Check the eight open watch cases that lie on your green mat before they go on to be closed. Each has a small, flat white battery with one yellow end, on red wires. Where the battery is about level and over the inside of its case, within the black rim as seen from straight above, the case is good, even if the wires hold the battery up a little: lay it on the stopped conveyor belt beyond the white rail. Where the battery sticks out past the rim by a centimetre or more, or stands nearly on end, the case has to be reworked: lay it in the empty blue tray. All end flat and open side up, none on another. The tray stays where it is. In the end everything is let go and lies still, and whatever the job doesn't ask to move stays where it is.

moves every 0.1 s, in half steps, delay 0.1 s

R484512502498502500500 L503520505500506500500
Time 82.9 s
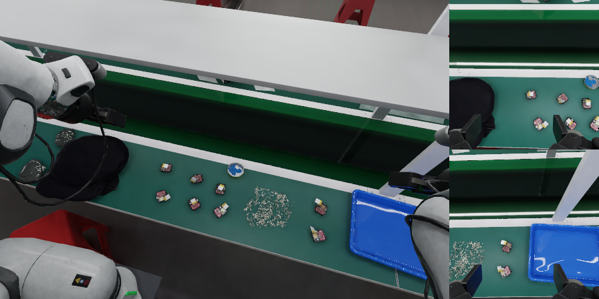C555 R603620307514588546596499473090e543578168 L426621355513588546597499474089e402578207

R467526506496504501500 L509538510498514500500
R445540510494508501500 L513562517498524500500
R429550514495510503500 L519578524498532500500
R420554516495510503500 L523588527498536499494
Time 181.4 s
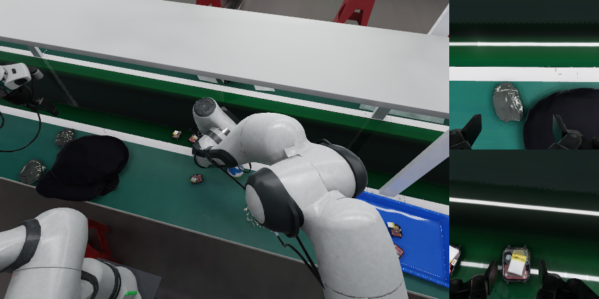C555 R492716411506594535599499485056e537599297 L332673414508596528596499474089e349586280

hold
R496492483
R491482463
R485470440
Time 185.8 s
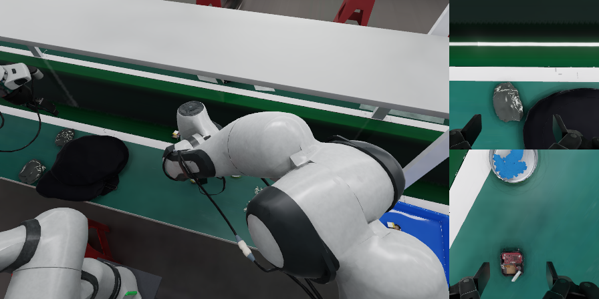C555 R478707363499600499529500404074e534576280 L332673414508596528596499474089e349586280

hold
R496516509500496500500
R496528516
R494534518500496500500
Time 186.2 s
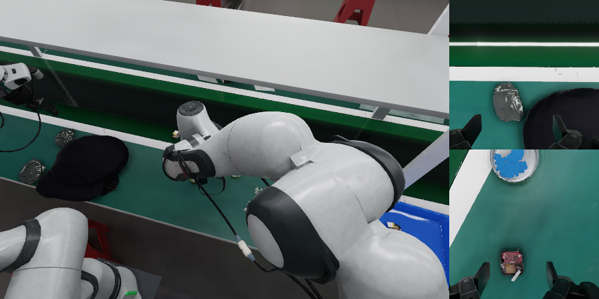C555 R478707363499600499530500405074e534577280 L332673414508596528596499474089e349586280

R493542520
R491542521
R488540519
R488536519
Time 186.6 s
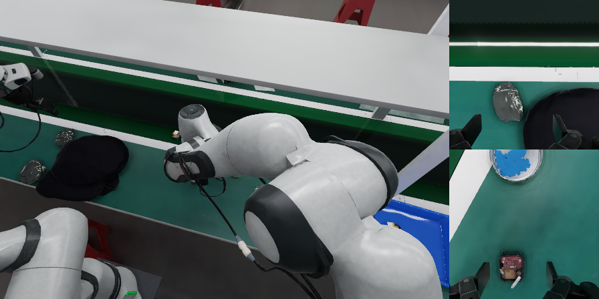C555 R478712364499600499531499405074e534579282 L332673414508596528596499474089e349586280

R490530519
R490528517
R491528515
R491528515
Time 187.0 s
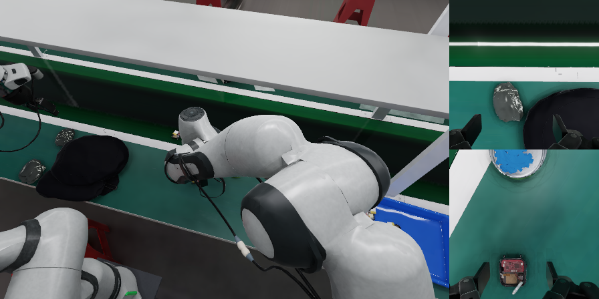C555 R478715365499600499531499405074e533581283 L332673414508596528596499474089e349586280

R491524513
R493518514
R493514514
R493512514
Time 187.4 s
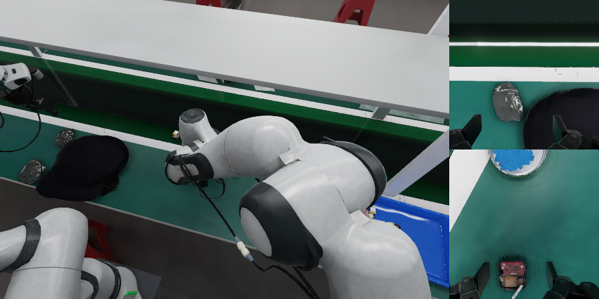C555 R478716365499600499531499405074e532582284 L332673414508596528596499474089e349586280

R493512512
R493512512
R494512510
R496510507
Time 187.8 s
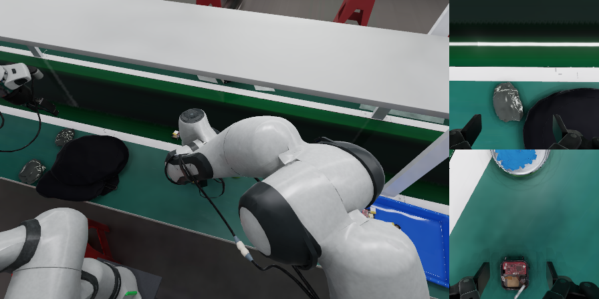C555 R477717366499600499531499405074e532582284 L332673414508596528596499474089e349586280

R497506505
hold
hold
R504496499
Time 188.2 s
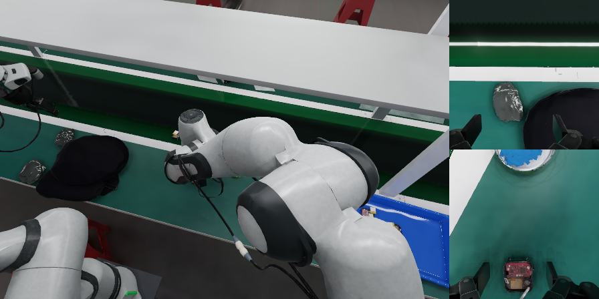C555 R476718366498600499531500405074e532584285 L332673414508596528596499474089e349586280

R506496499
R506496499
R508496498
R506496499
R506496499
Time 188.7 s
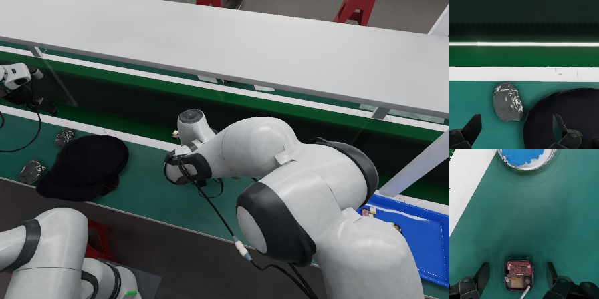C555 R476718366499600499531500405074e532584285 L332673414508596528596499474089e349586280

R506496499
R505496497500500498460
R505496497500500498460
R503496497500500498460
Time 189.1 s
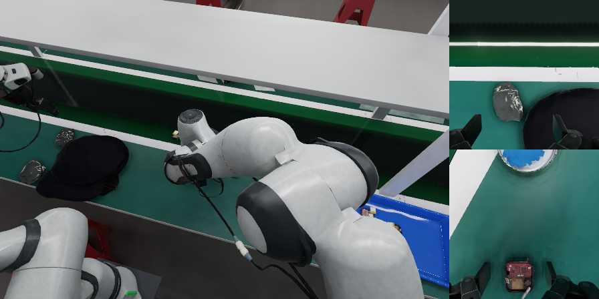C555 R476718367499600500532500405047e531584285 L332673414508596528596499474089e349586280

R503496495500500498460
R501496496500500500461
R501496498500502500464
R501498498500502500464
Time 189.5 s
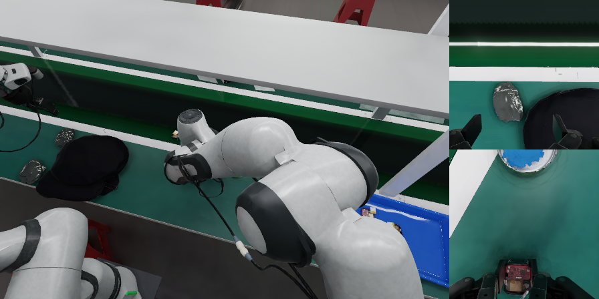C555 R476718367500600500532500405036e531584285 L332673414508596528596499474089e349586280

R501498498500502500464
hold
hold
R501500496
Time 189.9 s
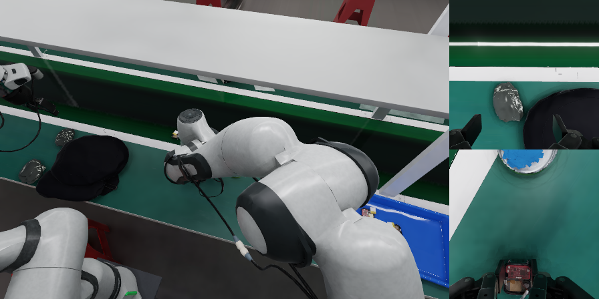C555 R476717367500600500531500405036e532583285 L332673414508596528596499474089e349586280

R501500496
R503480495
R505458497
R520436491
R535424485
R559432473500498500490
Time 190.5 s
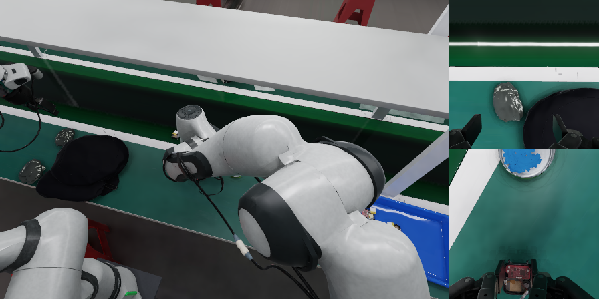C555 R479709366501600500531500405036e534578281 L332673414508596528596499474089e349586280

R575446464498496500490
R589468459499492502490
R594482457499492502490
R593492460499490504490
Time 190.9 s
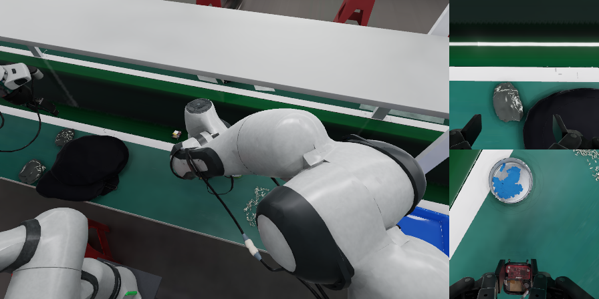C555 R492704361503600499532498405036e539571276 L332673414508596528596499474089e349586280

R590496463501490506490
R586498466502490508490
R584498466502492508490
R582496467504492507490
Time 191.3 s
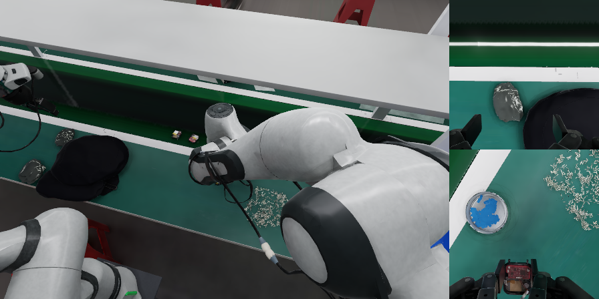C555 R506704355503600498535497406036e545565271 L332673414508596528596499474089e349586280

R580494467504492507490
R578494468504492507490
R578492468504492507490
R579492469504492509490
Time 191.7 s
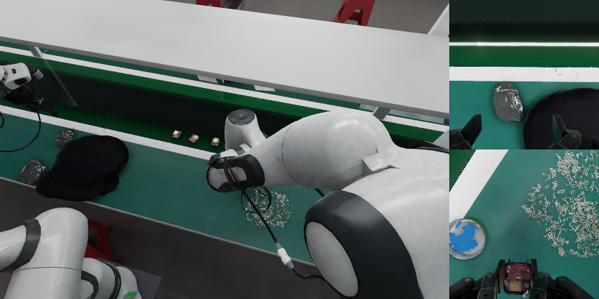C555 R520704350504600498537497407036e550561267 L332673414508596528596499474089e349586280

R579492469504492509490
R579492471504492509490
R579490471504492509490
R577490472504492509490
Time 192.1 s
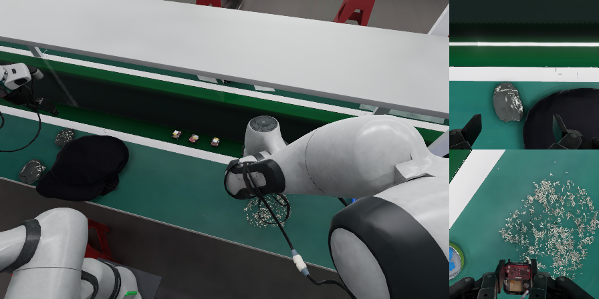C555 R532704345503600498540496408036e554558263 L332673414508596528596499474089e349586280

R578490474504492509490
R578490474504492509490
R578490476506492507490
R580490475506492507490
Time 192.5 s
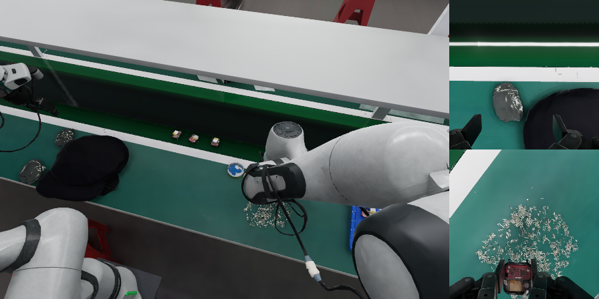C555 R545704339503600497543496410036e558556258 L332673414508596528596499474089e349586280

R580490475506492507490
R581488477506492507490
R581488479508492508490
R579488480508492508490
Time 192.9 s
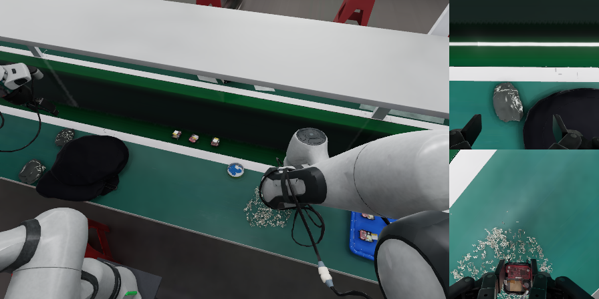C555 R558704334503600496546495411036e562554254 L332673414508596528596499474089e349586280

R581488479508492506490
R581488479508492506490
R582488481508492506490
R584488483508492506490
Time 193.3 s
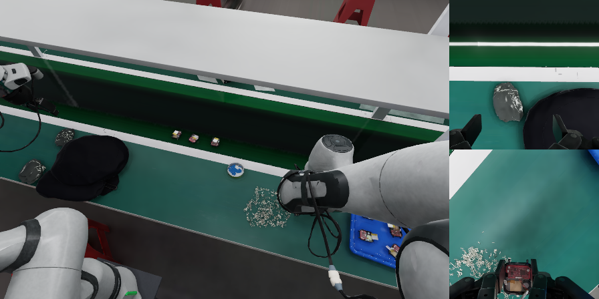C555 R571704328502600496549495413036e565553251 L332673414508596528596499474089e349586280

R584488483509494504490
R585488485509494504490
R586488482509492504490
R588488482509492504490
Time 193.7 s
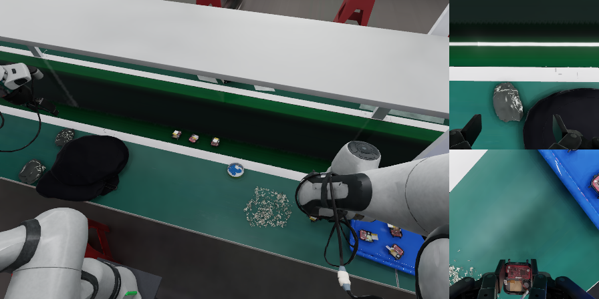C555 R584704323501600495552496415036e568552248 L332673414508596528596499474089e349586280

R591488483509492502490
R591488483509492502490
R591488485509492502490
R593488484509490502490
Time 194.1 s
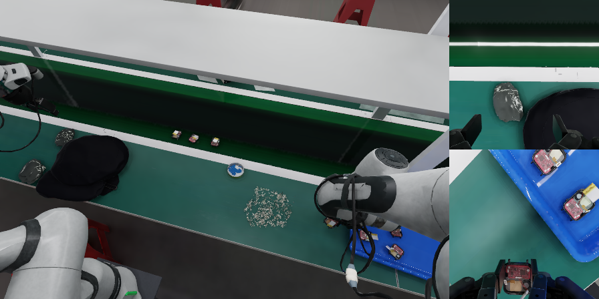C555 R597704318500600495554496416036e571552246 L332673414508596528596499474089e349586280

R595488484508490500490
R595488484508492500490
R597486483508492500490
R599486485508492500490
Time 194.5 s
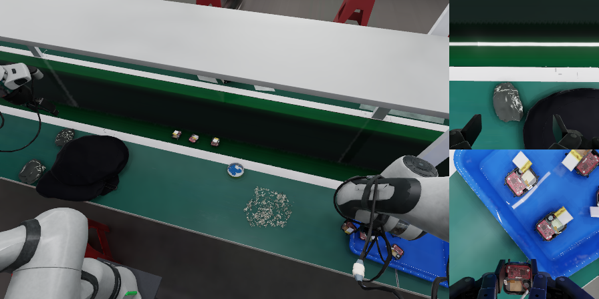C555 R612704311499600496557497418036e574552244 L332673414508596528596499474089e349586280

R604486488508490500490
R605486492508492500490
R608488493508492498490
R608492493506492499490
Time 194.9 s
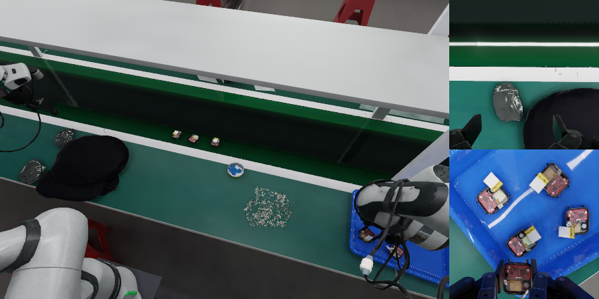C555 R624703306500600497560498420036e576552243 L332673414508596528596499474089e349586280

R607496491506494499490
R611500490504494501490
R615504489502494500490
R617506489500494500490
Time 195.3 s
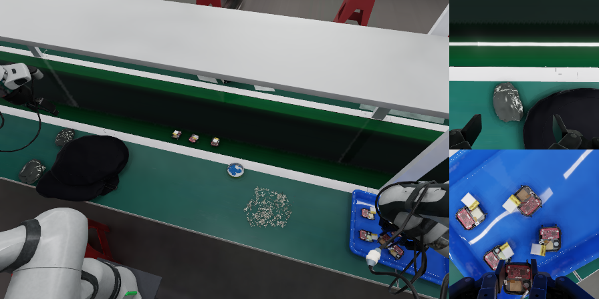C555 R635702301500600499562500421036e578552243 L332673414508596528596499474089e349586280

R616510487500494500490
R618514486500492500490
R616516487500492500490
R611526488500494500490
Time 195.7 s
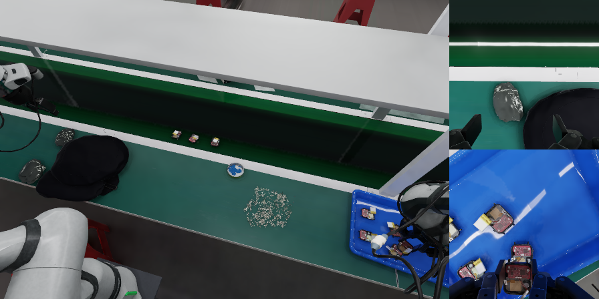C555 R649703297500600499564500423036e582554247 L332673414508596528596499474089e349586280

R599532493
R586536499
R569540505
R554542511
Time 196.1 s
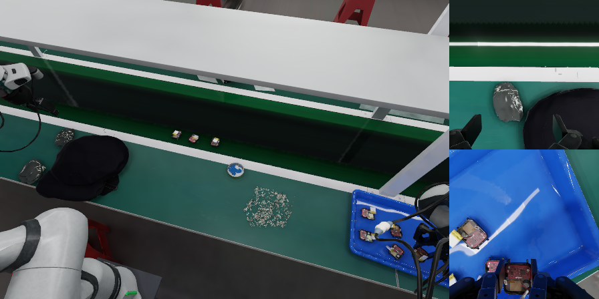C555 R658706293499600498564499423036e586557252 L332673414508596528596499474089e349586280

R545540515
R542536518
R542532518503496497490
R540530519505496497490
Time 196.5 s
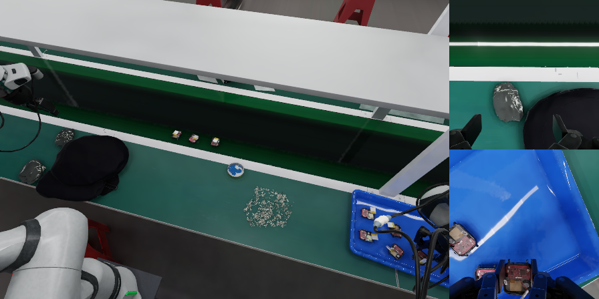C555 R659710292498600497564499424036e589559256 L332673414508596528596499474089e349586280

R538530519505496495490
R537530517505498495490
R536528518505498495490
R534522518505498497490
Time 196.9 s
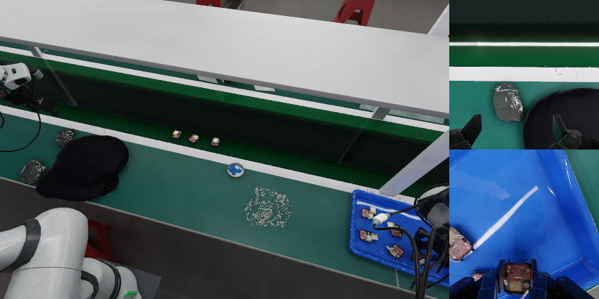C555 R660713292498600497565499424036e590560258 L332673414508596528596499474089e349586280

R536518518505498497490
R536514520505498497490
R536512520505498497490
R534512518505498497490
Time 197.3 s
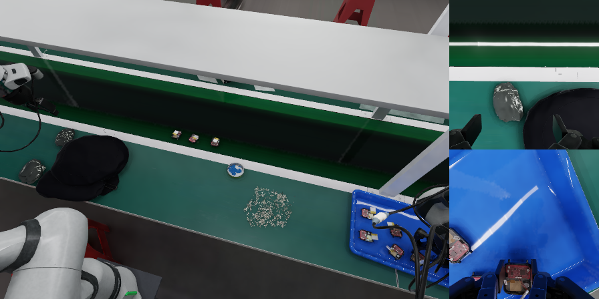C555 R660713292498600497565499424036e591561259 L332673414508596528596499474089e349586280

R532512519505496497490
R528512513
R521510509
R512506505
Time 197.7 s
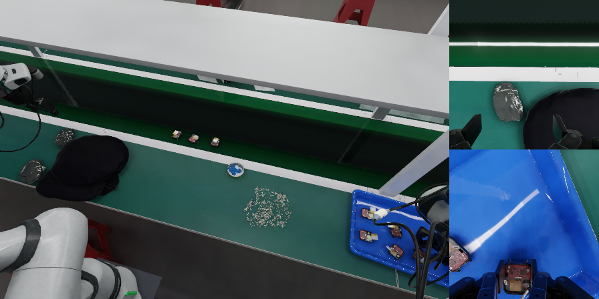C555 R664715294499600499566500425036e593562260 L332673414508596528596499474089e349586280

R503502503
hold
R496494501
R496494499
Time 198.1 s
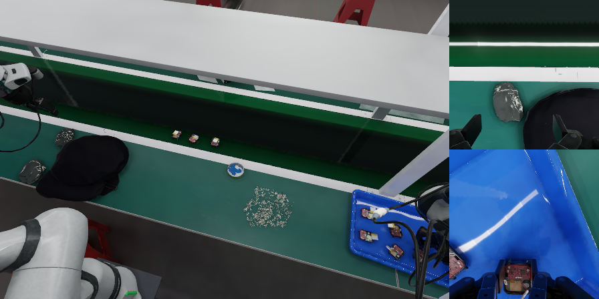C555 R665716295500600499566500425036e594563261 L332673414508596528596499474089e349586280

R496494499
R496494499
R496494499
R496494499
R496494499
R496494499
R496494499500502500520
R496494499500502500520
R495496497500502500520
R495498495500502500513
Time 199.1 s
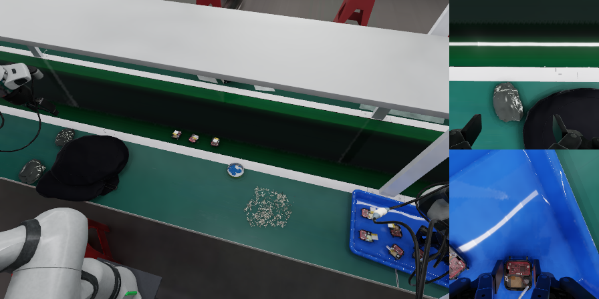C555 R665715295500600500566500425055e593563261 L332673414508596528596499474089e349586280

R495500495
R495502495
R497500497
hold
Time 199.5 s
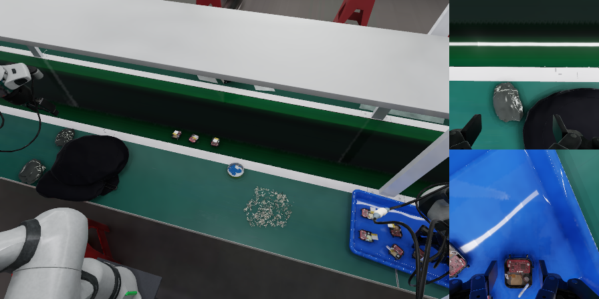C555 R664715294500600500566500425056e593563261 L332673414508596528596499474089e349586280

hold
hold
hold
R500482502
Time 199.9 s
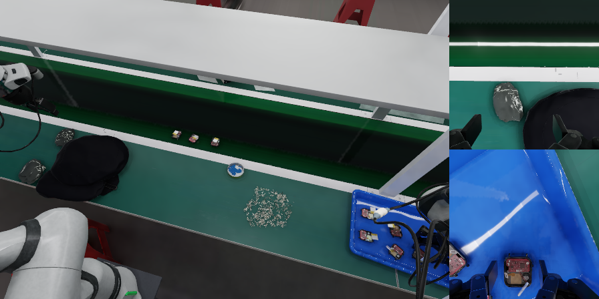C555 R664715294500600500565500424056e593562260 L332673414508596528596499474089e349586280

R500464500
R500440498500498500505
R494422493498498500505
R490410486497496503533
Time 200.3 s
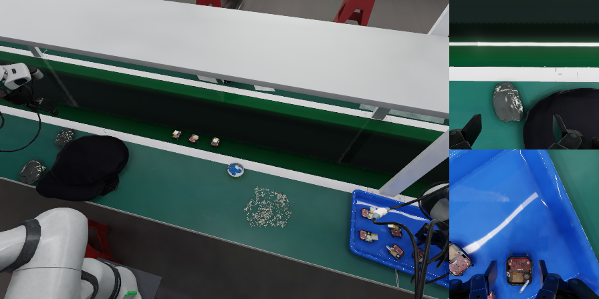C555 R665709295501600501565500424061e590560257 L332673414508596528596499474089e349586280

R489404482497496503529
R488412478497496503527
R490422476496498501513
R493450479
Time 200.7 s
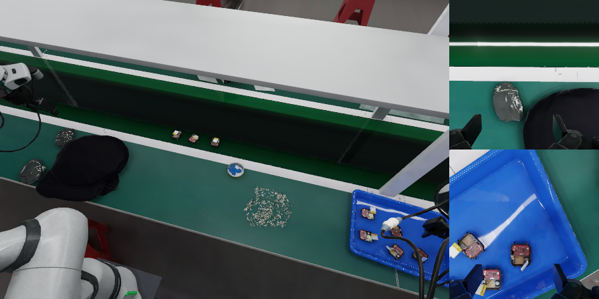C555 R664696294500600501565501424090e586555248 L332673414508596528596499474089e349586280

R494474483
R497490486494496501500
R501500487494496500500
R505500488492496500500
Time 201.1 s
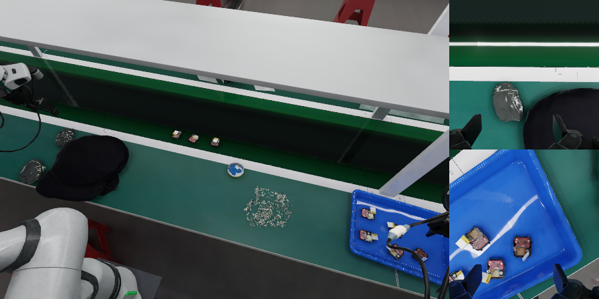C555 R663693293500600502565502424090e583553243 L332673414508596528596499474089e349586280

R505498488494496500500
R506498490494498500500
R507498494
R508496498
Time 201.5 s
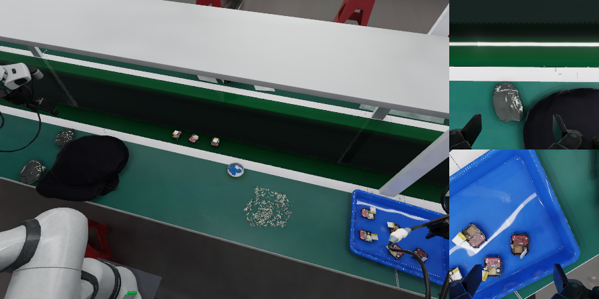C555 R663693292500600500566500424090e583553243 L332673414508596528596499474089e349586280

R507496502
R507496502
R505498503
R504500501
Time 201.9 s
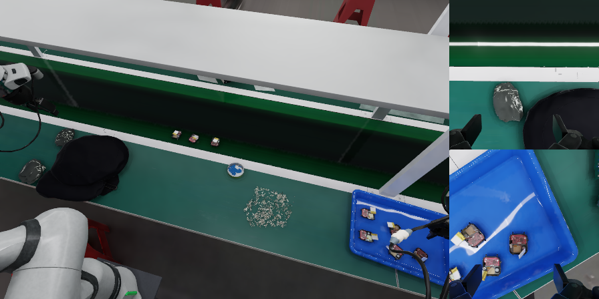C555 R663692292500600499566500424090e583553243 L332673414508596528596499474089e349586280

hold
hold
hold
hold
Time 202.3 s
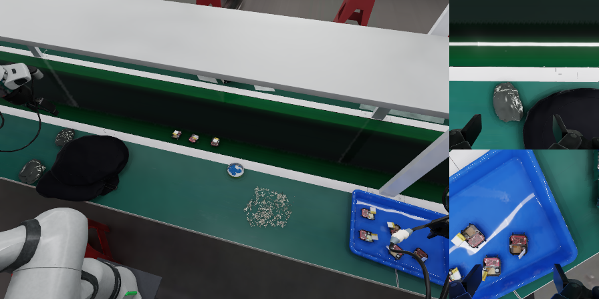C555 R663692292500600499566500424090e583553243 L332673414508596528596499474089e349586280

hold
hold
hold
hold
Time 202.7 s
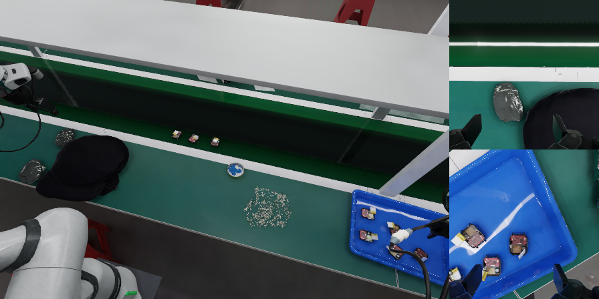C555 R663692292500600499566500424090e583553243 L332673414508596528596499474089e349586280

hold
hold
hold
hold
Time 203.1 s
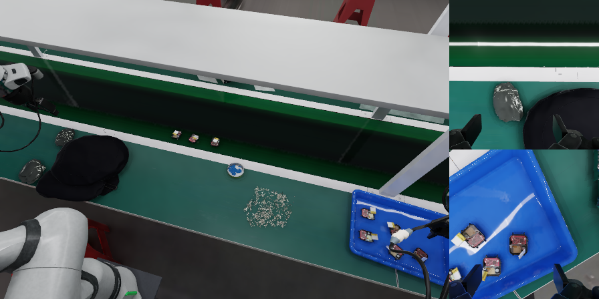C555 R663692292500600499566500424090e583553243 L332673414508596528596499474089e349586280

done
